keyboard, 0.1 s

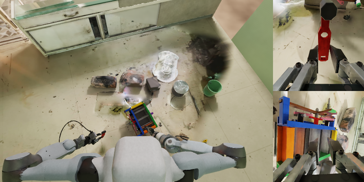R 97 1263 228, -54 66 53, -43 -75 50, 19. L -267 1320 173, 63 70 35, 54 -7 -84, 22. Camera 1509, 2 91 41, 100 -2 0

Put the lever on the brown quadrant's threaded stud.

L> d13 r4 w5 i1 e1 l2 x13
